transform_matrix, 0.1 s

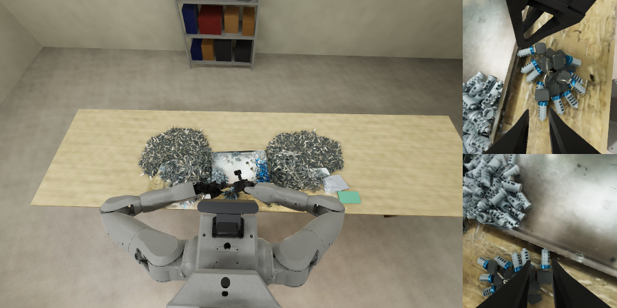R 429 -32 60, 34 32 -88, 40 -90 -18, 24. L 382 66 65, 16 -59 -79, -97 -25 0, 22. Camera 43 -13 1327, 44 2 -90, 4 -100 0
right matrix: 0.853 0.396 0.341 0.429 0.290 -0.901 0.321 -0.032 0.435 -0.175 -0.883 0.060; gripper: 0.024
left matrix: 0.197 -0.968 0.156 0.382 -0.765 -0.251 -0.593 0.066 0.613 -0.002 -0.790 0.065; gripper: 0.022

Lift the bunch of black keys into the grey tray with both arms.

right matrix: 0.848 0.402 0.345 0.428 0.294 -0.899 0.323 -0.030 0.440 -0.172 -0.881 0.052
left matrix: 0.200 -0.967 0.156 0.378 -0.767 -0.253 -0.590 0.067 0.610 -0.001 -0.792 0.055; gripper: 0.023
